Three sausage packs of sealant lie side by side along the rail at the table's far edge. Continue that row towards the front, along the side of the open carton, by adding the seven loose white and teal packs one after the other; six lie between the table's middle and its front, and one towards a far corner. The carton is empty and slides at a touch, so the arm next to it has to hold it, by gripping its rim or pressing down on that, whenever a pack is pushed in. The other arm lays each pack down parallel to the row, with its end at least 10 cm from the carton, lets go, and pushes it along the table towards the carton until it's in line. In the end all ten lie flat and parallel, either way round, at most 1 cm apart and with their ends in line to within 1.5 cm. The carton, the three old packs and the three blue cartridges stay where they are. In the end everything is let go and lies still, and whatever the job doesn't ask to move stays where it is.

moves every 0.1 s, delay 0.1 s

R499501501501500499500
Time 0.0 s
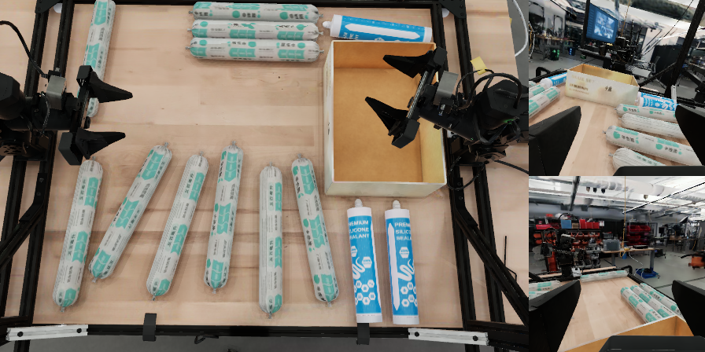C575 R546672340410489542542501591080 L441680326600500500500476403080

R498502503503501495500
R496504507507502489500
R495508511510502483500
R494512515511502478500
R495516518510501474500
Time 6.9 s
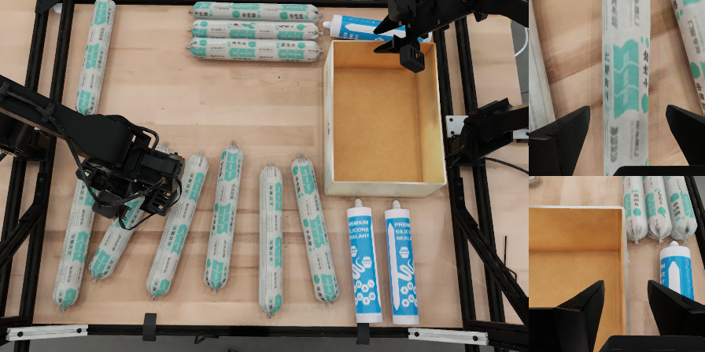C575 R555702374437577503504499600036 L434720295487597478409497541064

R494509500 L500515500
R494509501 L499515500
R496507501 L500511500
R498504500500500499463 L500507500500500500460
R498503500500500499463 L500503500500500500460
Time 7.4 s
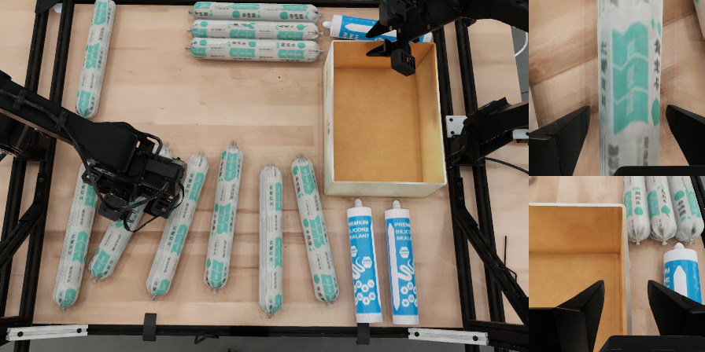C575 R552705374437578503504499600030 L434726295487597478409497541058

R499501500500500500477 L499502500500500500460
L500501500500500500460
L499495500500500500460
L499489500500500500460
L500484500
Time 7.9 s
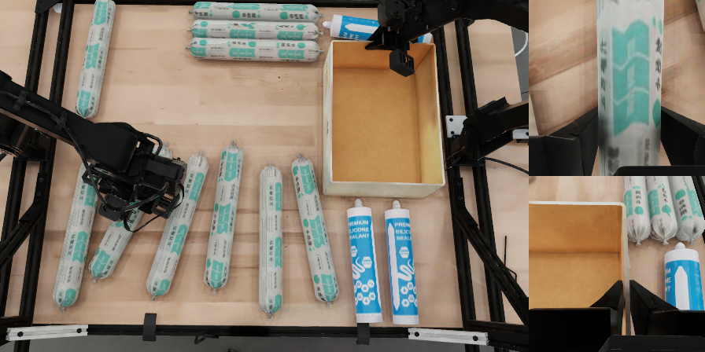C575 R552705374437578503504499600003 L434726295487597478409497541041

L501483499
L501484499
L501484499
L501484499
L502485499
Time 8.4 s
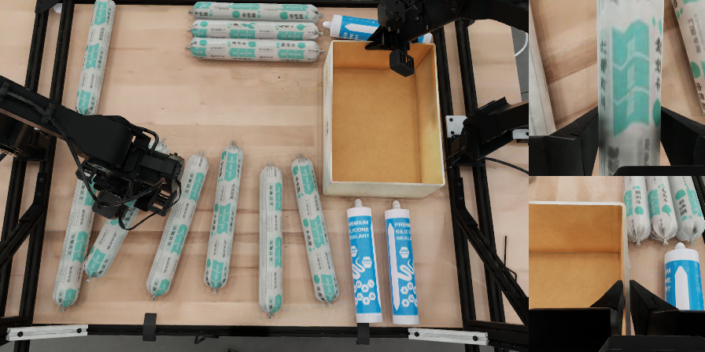C575 R552705374437578503504499600003 L434719295487597478409497541041

L502486499
L501487499
L500488500
L501489499
L501490499
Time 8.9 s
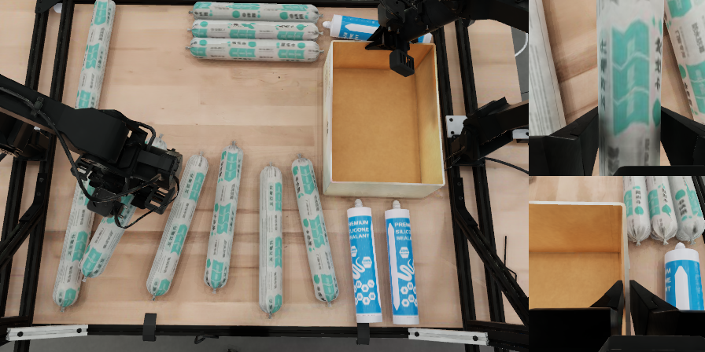C575 R552705374437578503504499600003 L434713295487597478409497541041

L501491499
L501491499
L500492499
L501493500
L501494499
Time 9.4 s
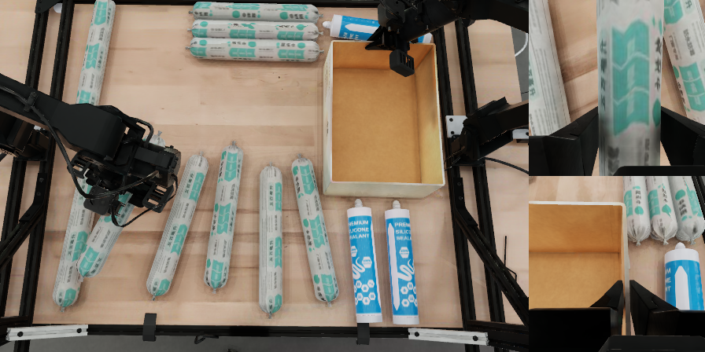C575 R552705374437578503504499600003 L434710295487597478409497541041

L501494499
L501494499
L501494500
L501494499
L501494499
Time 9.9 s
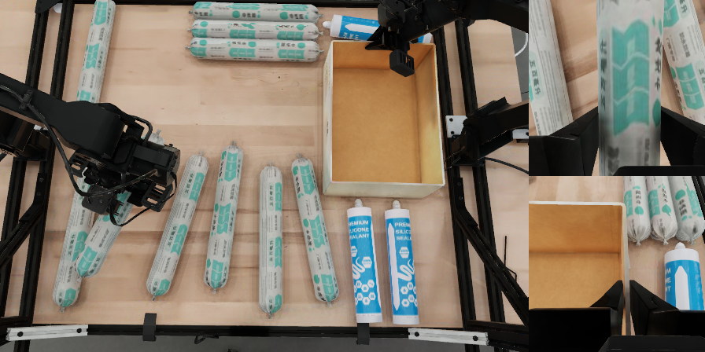C575 R552705374437578503504499600003 L434707295487597478409497541041

L501494499
L501493499
L501494499
L501494499
L500496500
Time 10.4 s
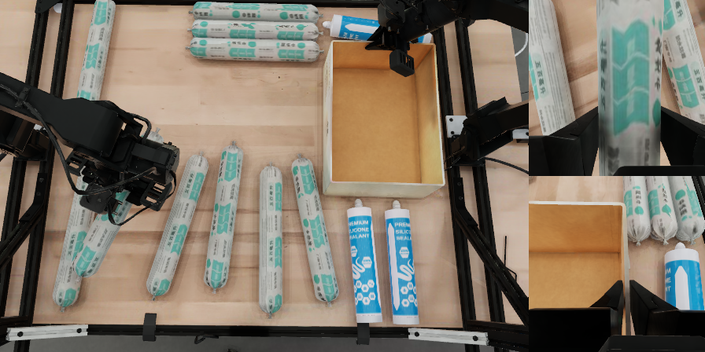C575 R552705374437578503504499600003 L434705295487597478409497541041

L501497499
L501498499
L501498499
L501498500
hold
L503499502500498500490
L509501508500491500490
L519503518501480500490
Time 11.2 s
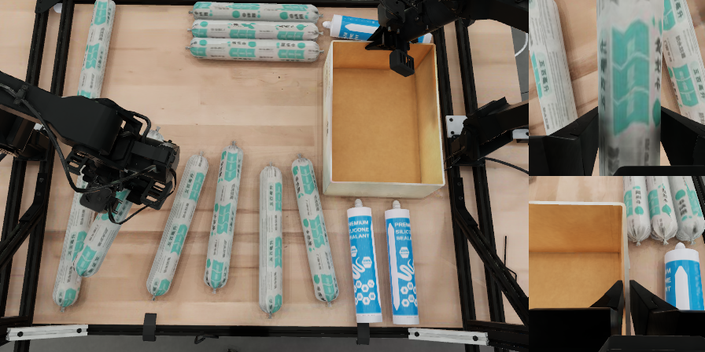C575 R552705374437578503504499600003 L435704295487597478408497539041

L526505529502470500490
L533505539502462500490
L534507549502457500490
L534507559502452500490
L530508567501449500490
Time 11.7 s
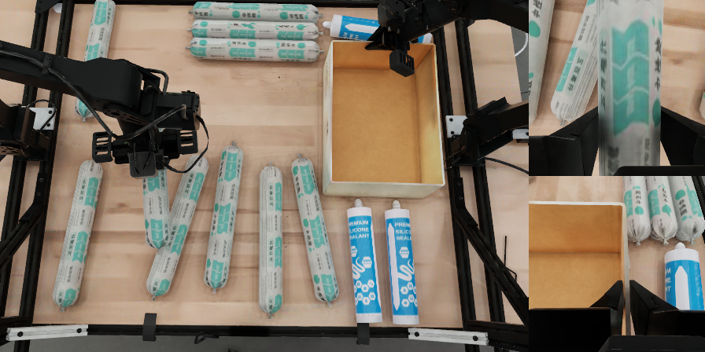C575 R552705374437578503504499600003 L448707313500597478402496480041

L524507573501447499490
L517507576500447498490
L510507576500450498490
L503506572499453499490
L498504565499459498490
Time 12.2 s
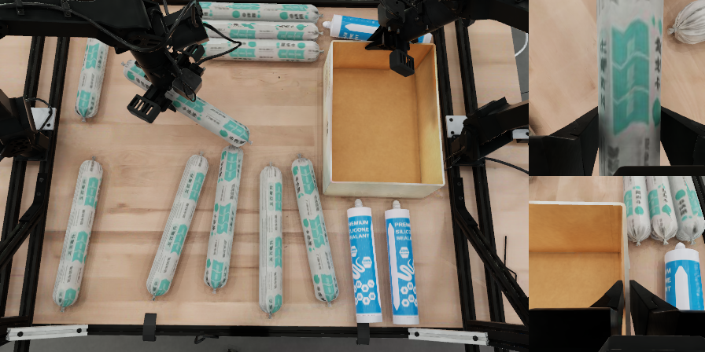C575 R552705374437578503504499600003 L457711349517598488454497411041

L494504554499466498490
L493503540500474498490
L495502524500484499490
L498500510500494500490
L500500503
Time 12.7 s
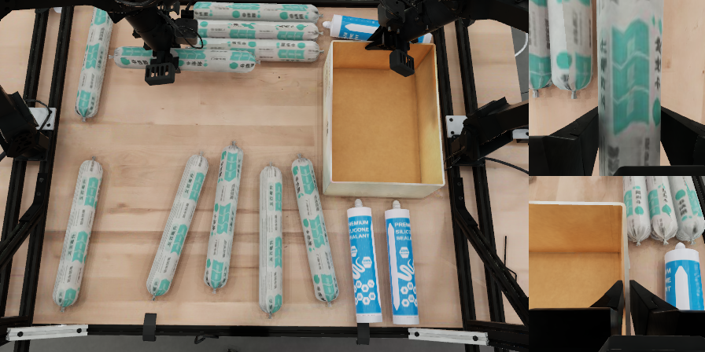C575 R552705374437578503504499600003 L455713369522597497498497400041

hold
hold
hold
L502514504
L504529506
L504537506
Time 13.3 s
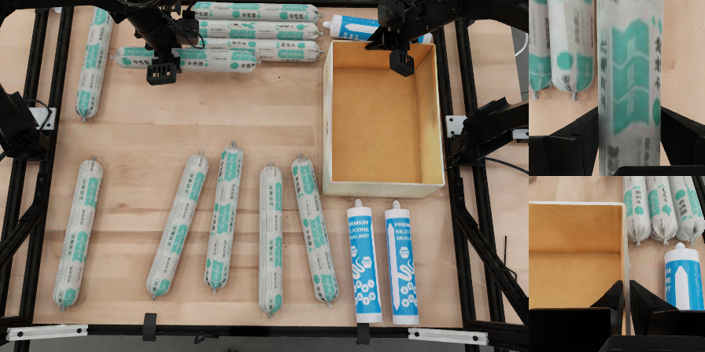C575 R552705374437578503504499600003 L455717370522597497498497400041

L502526504
L500515501
L500506500500500500519
L500502501500500500519
L500501500500500500517
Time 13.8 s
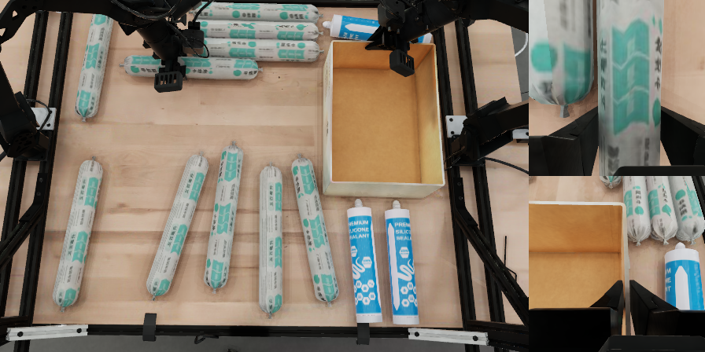C575 R552705374437578503504499600003 L456726371523597497498498400049

hold
L498502499
L498502499
hold
L500487500
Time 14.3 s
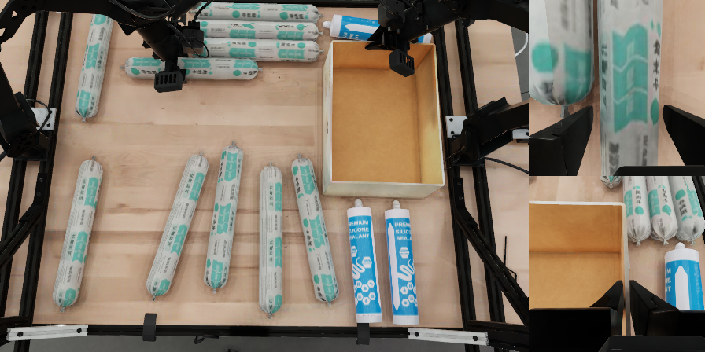C575 R552705374437578503504499600003 L456726371523597497498498400058

L499474500
L501467500
L500468500
L501480500
L500492500
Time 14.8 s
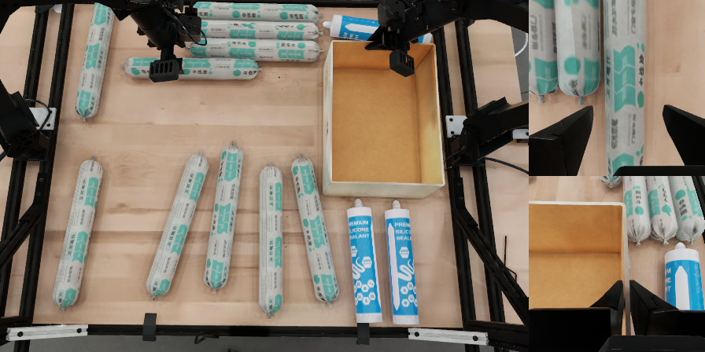C575 R552705374437578503504499600003 L456714371523597497498498400058

hold
hold
L488504502500499504500
L459511508502499514500
L425515510503499525500
L406513507502500531500
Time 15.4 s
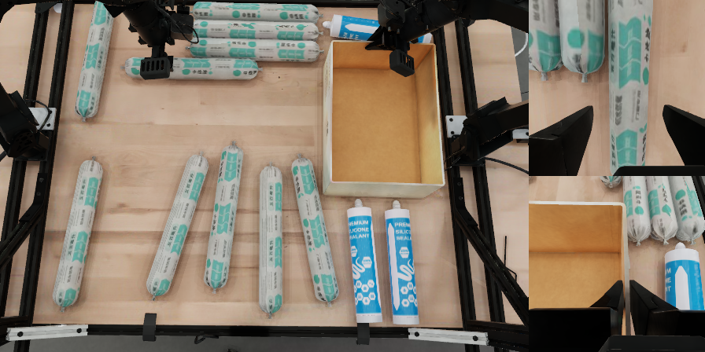C575 R552705374437578503504499600003 L446715373512599499499499400058

L411507501499501530500
L439502498498502521500
L474500498499501509500
L495500499
hold
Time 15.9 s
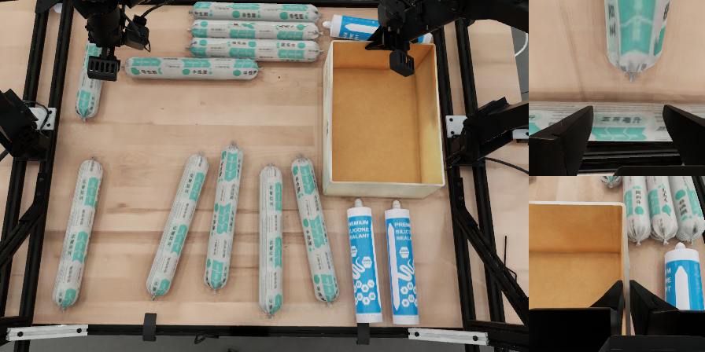C575 R552705374437578503504499600003 L416717373477597498497498400058

hold
hold
L500515501500500500460
L501530501500500500460
L501532500500500500460
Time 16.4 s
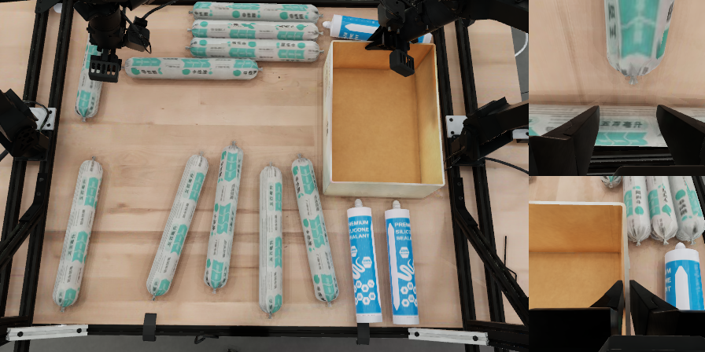C575 R552705374437578503504499600003 L417721374477597498497498400038

L504517500500500500473
L507507500500500500486
L521502500
L532501500
L538499500
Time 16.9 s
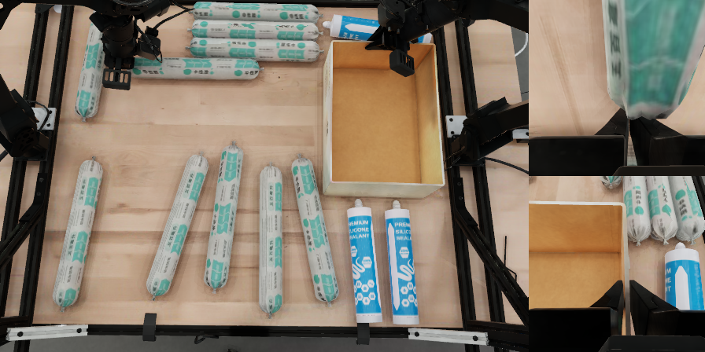C575 R552705374437578503504499600003 L422727374476597499497498400000

L538500500
L538500500
L538500500
L539499500
L538499500
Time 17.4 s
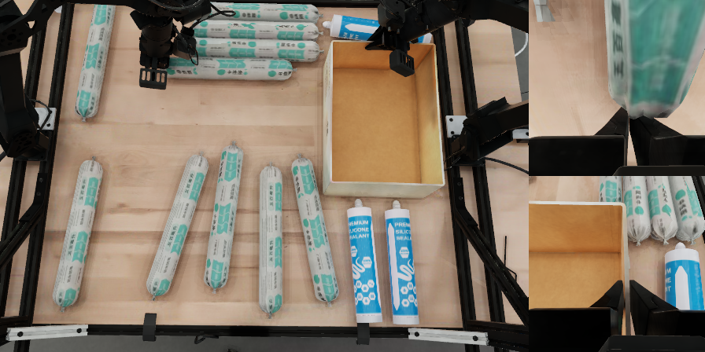C575 R552705374437578503504499600003 L440727374476597499497498400000

L538499500
L523500500
L511501499
L505502500
L502495500499500492530
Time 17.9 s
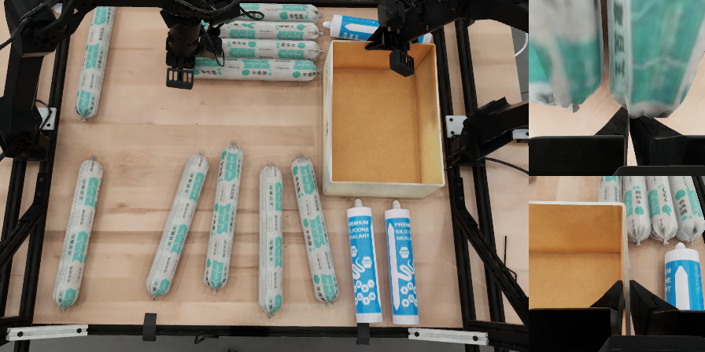C575 R552705374437578503504499600003 L452727374476597499498498400000

L497489500499500484530
L496471500499500479540
L497457500499500480538
L499470500499500488528
L500491499500501496512
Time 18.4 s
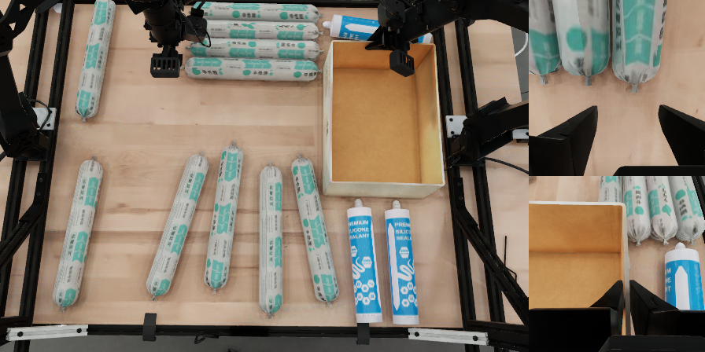C575 R552705374437578503504499600003 L452715374503600498498498400056

hold
hold
hold
hold
L502499497500502500500
L509500485499510500500
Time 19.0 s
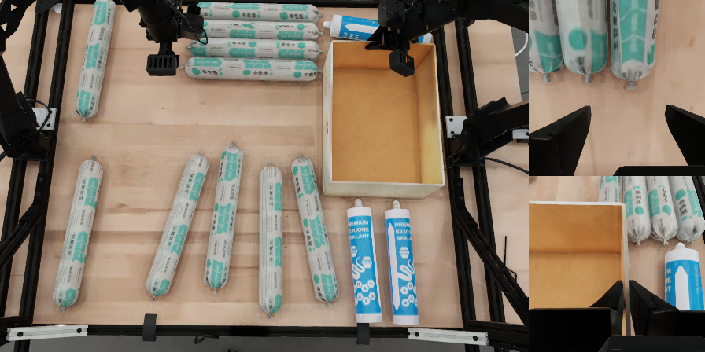C575 R552705374437578503504499600003 L452715374504600498497498400062

L518499469498521499500
L525499452497530498500
L527500438497538498500
L525500427497544497500
L520500418496548497500
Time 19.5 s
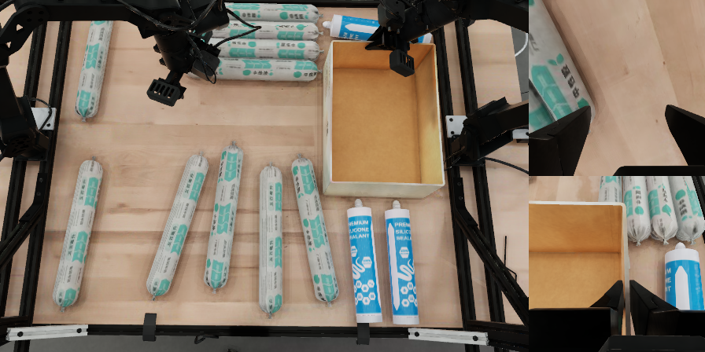C575 R552705374437578503504499600003 L461714353504600491452494412062

L512499412495551497500
L504498410495552497500
L496498413495550497500
L489498419495546497500
L484499429495541497500
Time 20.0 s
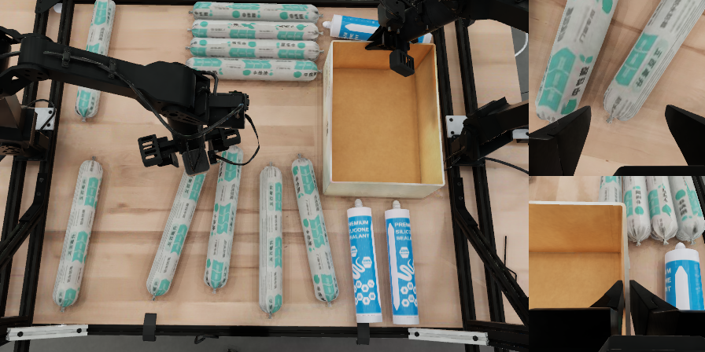C575 R552705374437578503504499600003 L464713310497598480402493480062

L482499441495535498500
L484499458496526499500
L489500474498515499500
L496500491499506499500
hold
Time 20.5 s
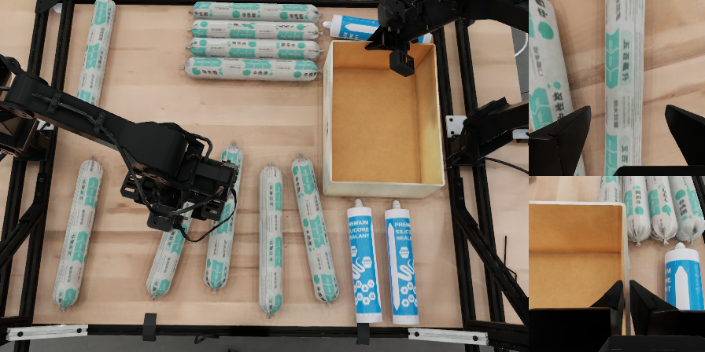C575 R552705374437578503504499600003 L457713288490597476404496526062

hold
hold
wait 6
L501511500
L501520499
L500531500
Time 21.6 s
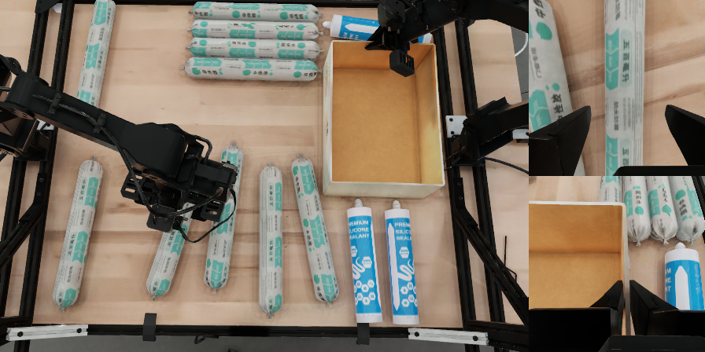C575 R552705374437578503504499600003 L458715288490597476404497526062

L500536500
L500528500
L501513500500500500460
L501504500500500500460
L500502500500500500460
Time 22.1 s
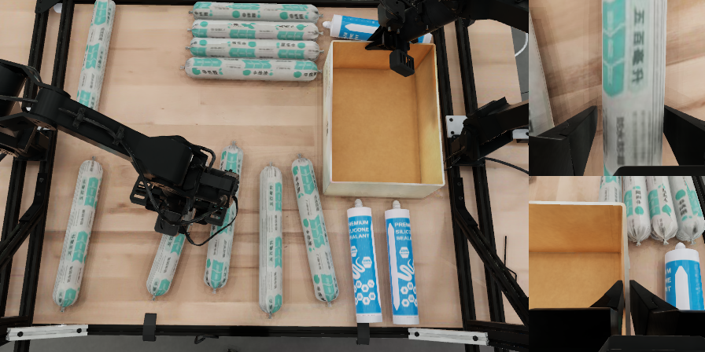C575 R552705374437578503504499600003 L458726288490597476404497527047

L500501500500500500460
L500478500500500500460
L500455500500500500460
L501439500
L501438499
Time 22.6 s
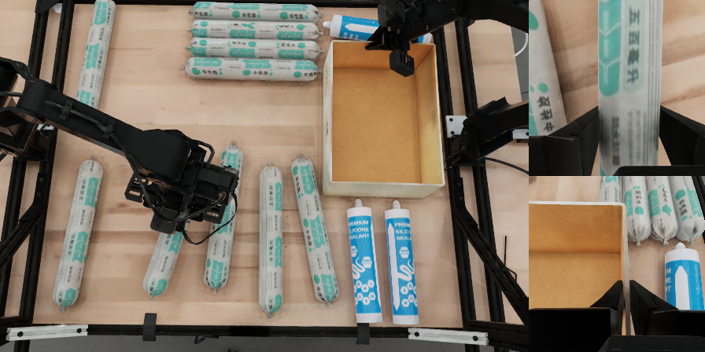C575 R552705374437578503504499600003 L457716288490597477404496527042

L500462499
L501486499
hold
hold
L501498500
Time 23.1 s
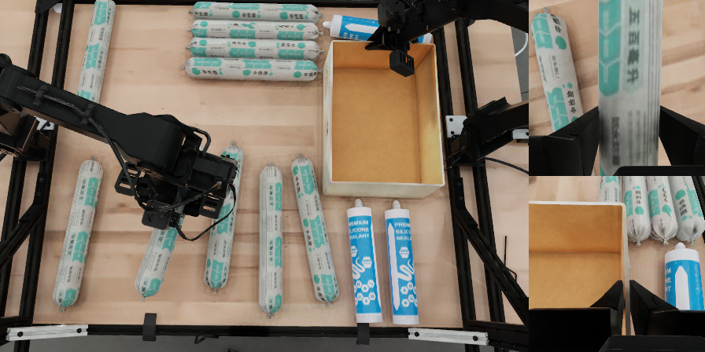C575 R552705374437578503504499600003 L458704288490597476404496527042

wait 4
L501500503500498500490
L504501513501491501490
L509503525502482501490
L512506538502473500490
L513507549502466500490
L511507558502460500490
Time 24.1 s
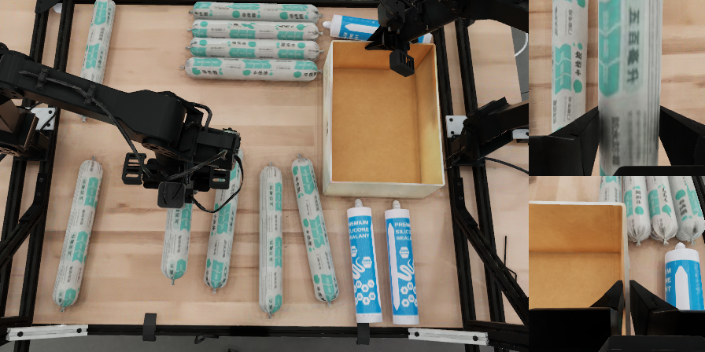C575 R552705374437578503504499600003 L462705299496597477400496499042

L508507564502456500490
L503509569501453500490
L497509570500451500490
L492509568500452499490
L488508565500453498490
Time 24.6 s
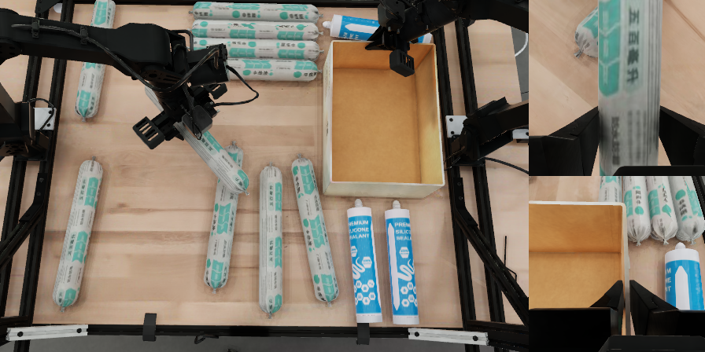C575 R552705374437578503504499600003 L463709332512598484431497428042

L484508558500457499490
L482506550499462499490
L483505541499468498490
L486504530499476498490
L491503517500486499490
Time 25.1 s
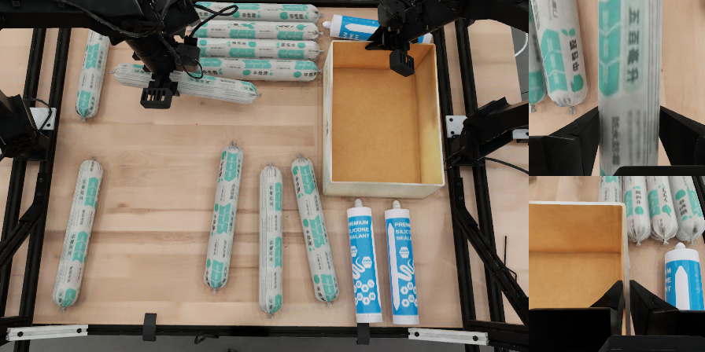C575 R552705374437578503504499600003 L455713357521598495490497401042

L496501507500495500490
hold
hold
hold
hold
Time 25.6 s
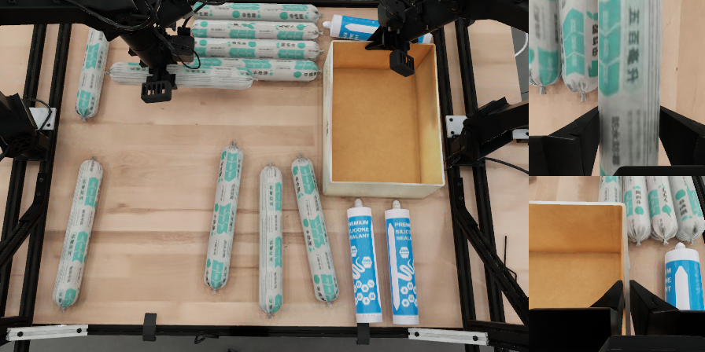C575 R552705374437578503504499600003 L454713360522597497499497400042

hold
L501515499
L502530499
L501539499
L500524499
L499512499
L500508500
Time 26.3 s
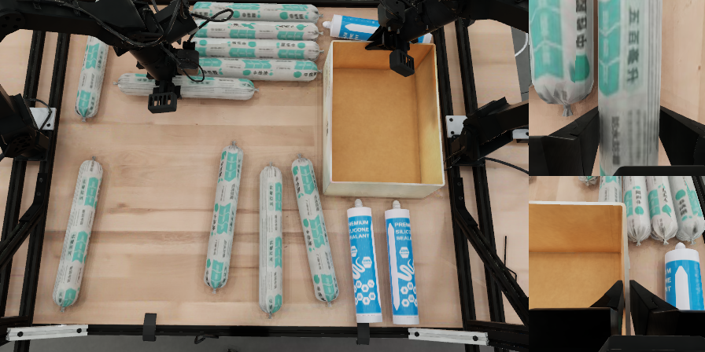C575 R552705374437578503504499600003 L454725359522597497498497400042

L500506500500500500519
L499503500500500500519
L499501500500500500517
L498502500
L498502499
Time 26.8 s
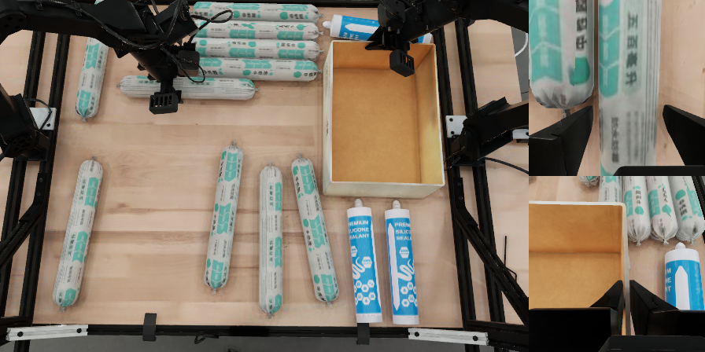C575 R552705374437578503504499600003 L455726359523597498498498400059

L498502499
L499502500
L499488500
L499475500
L501466500
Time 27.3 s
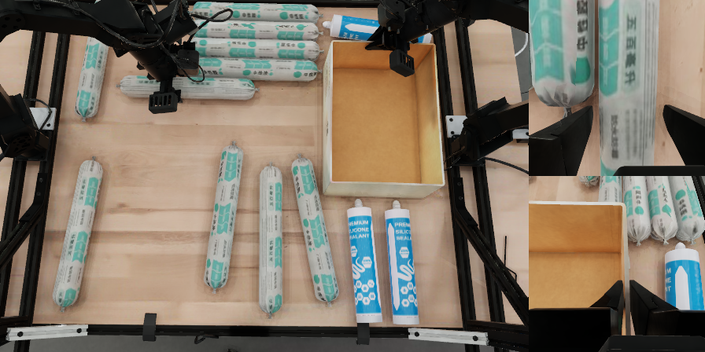C575 R552705374437578503504499600003 L454723359523597497498498400059

L499467500
L501480500
L501493500
hold
hold
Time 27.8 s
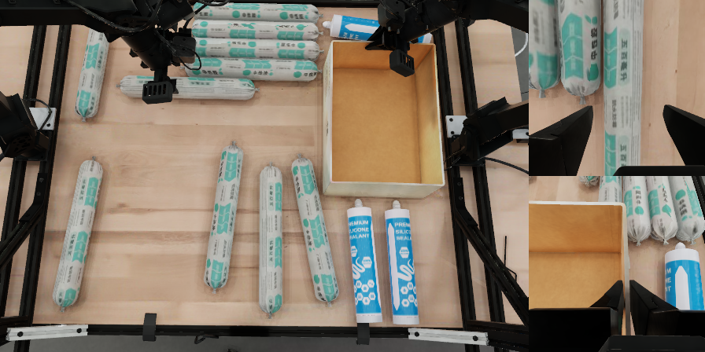C575 R552705374437578503504499600003 L454713359523597497498498400059

L489503504501499504500
L460510509502498514500
L425515512503499526500
L407513509502501532500
L413507503499502530500
L441502499498502520500
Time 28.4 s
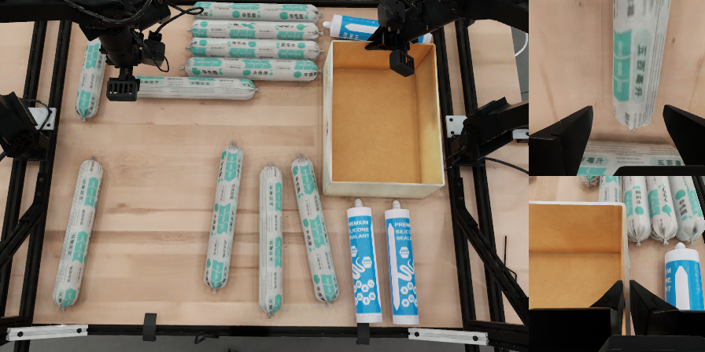C575 R552705374437578503504499600003 L426717363489599500499500400059

L474499499499501509500
L495499500
hold
hold
hold
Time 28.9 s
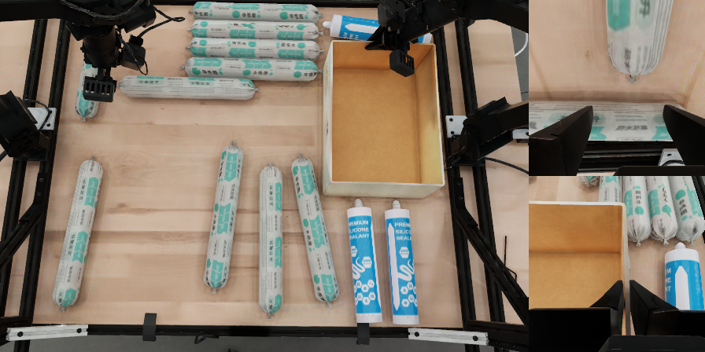C575 R552705374437578503504499600003 L415717362477597499497498400059

L500515500500500500460
L500530500500500500460
L499530500500500500460
L503516500500500500472
L507507500500500500485
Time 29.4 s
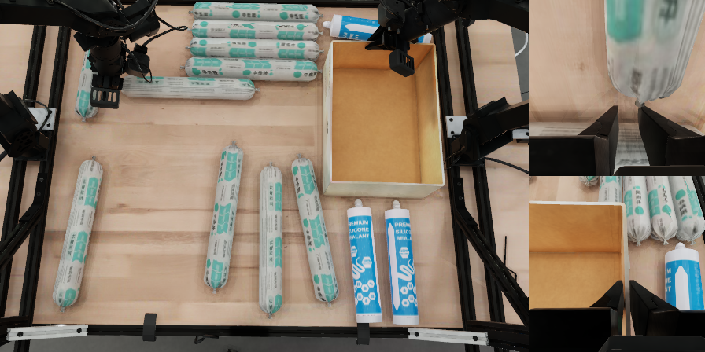C575 R552705374437578503504499600003 L416726363478597499497499400008

L520502499
L532500499
L539499499
L526500499
L525500499
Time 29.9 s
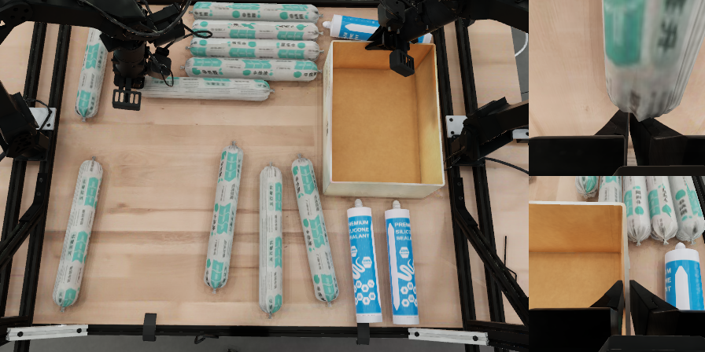C575 R552705374437578503504499600003 L427727362476597499497499400000

L530500499
L539500498
L525500498
L524500499
L530500499
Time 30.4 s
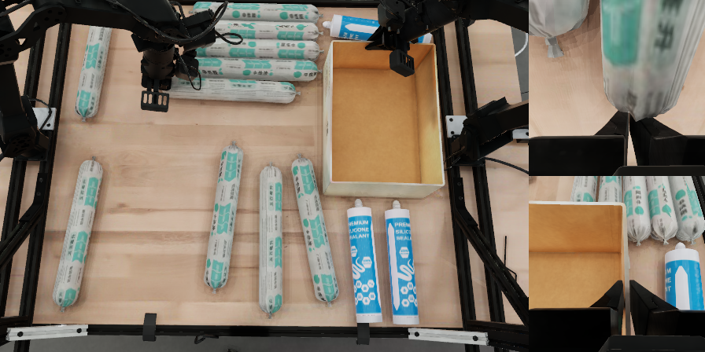C575 R552705374437578503504499600003 L441727362476597499497499400000

L539499498
L526500499
L512501500
L505501500
L501495500499500492530
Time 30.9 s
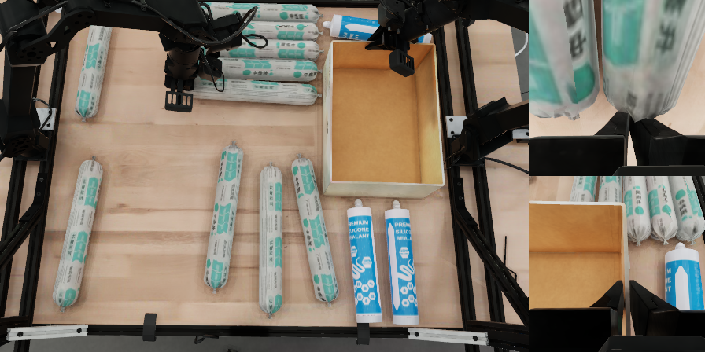C575 R552705374437578503504499600003 L452727361476597499497499400000

L497489500499500484530
L496472500499500480540
L497457500499500480539
L498469500500500488528
L499490500500500496512
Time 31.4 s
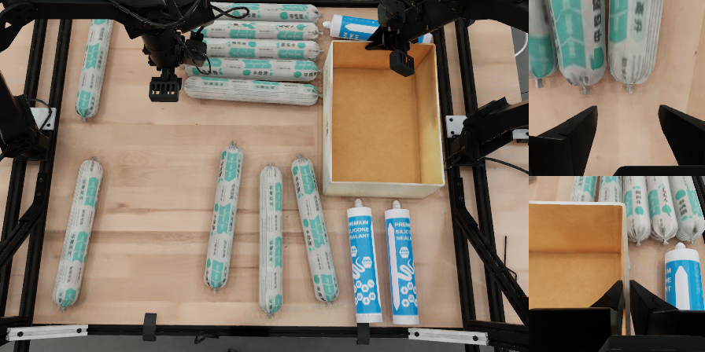C575 R552705374437578503504499600003 L452715361502600498497498400056

hold
hold
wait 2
L507500501500500498500
L529499500501500495500
L556496498502499490500
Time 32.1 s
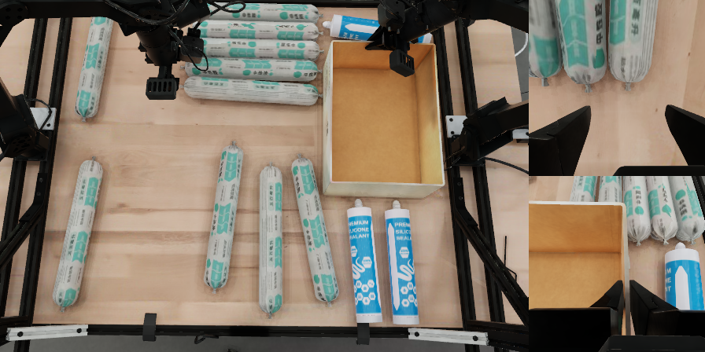C575 R552705374437578503504499600003 L454714362505600498497498400063

L579494492503499485500
L593493484502500482500
L597494475500500481500
L592494467498501481500
L580495463497501483500
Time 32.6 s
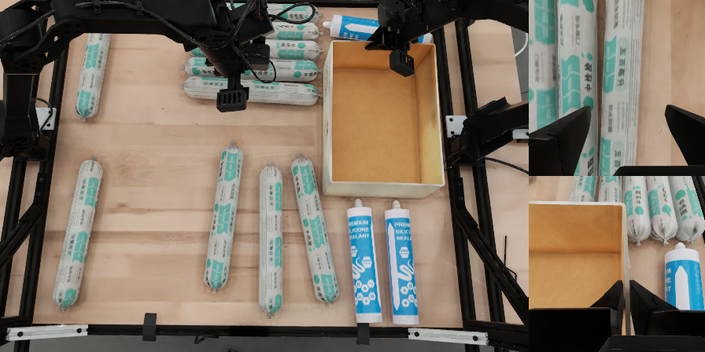C575 R552705374437578503504499600003 L495712354532595501498502400063

L561496467496501487500
L536497478497500492500
L514499492499500497500
L503501499
hold
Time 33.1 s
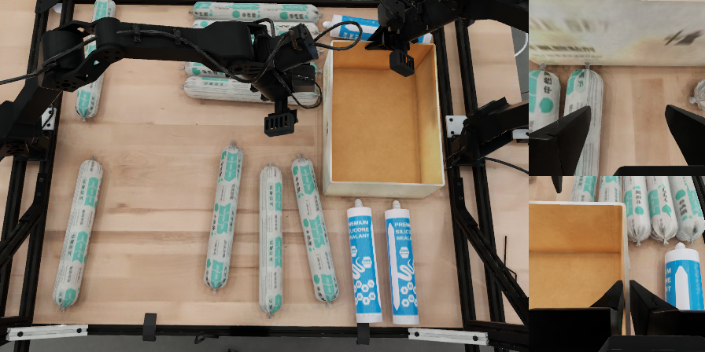C575 R552705374437578503504499600003 L516712343546589497497498400063

hold
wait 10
L500507500500500500460
L500513500500500500460
L500510500500500500460
L500503500500500500469
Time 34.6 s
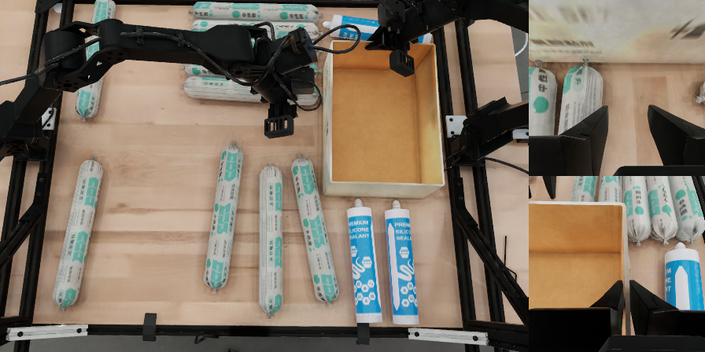C575 R552705374437578503504499600003 L516715343546589497497498400026

L500514502500500500481
L500529504500500500495
L500535505
L500521506
L501505507
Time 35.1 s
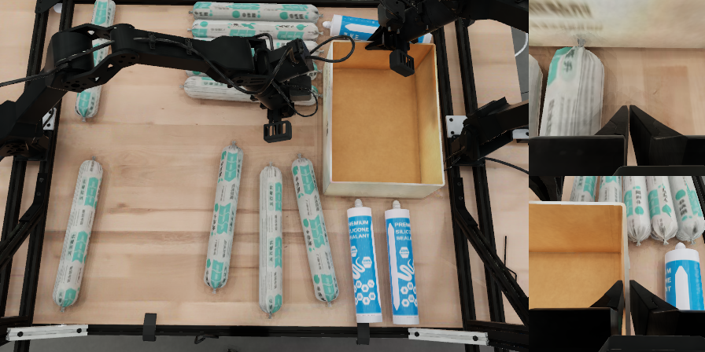C575 R552705374437578503504499600003 L516725345546589497497498400000

L501498508
L501498509
L500500508
L501499508
L501500508
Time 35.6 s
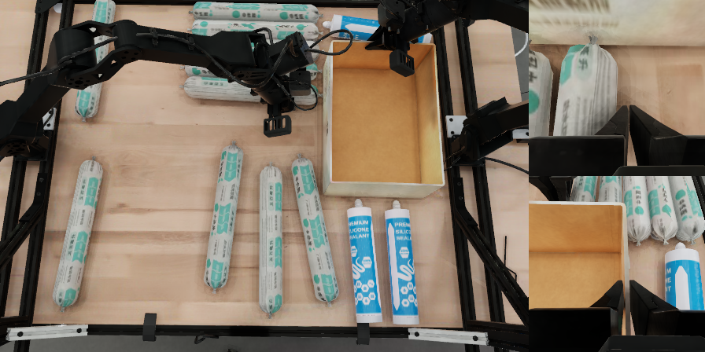C575 R552705374437578503504499600003 L516725348546589497497498400000

L500500509
L499478500
L499455492
L501457492500500499540
L502473497500500499540
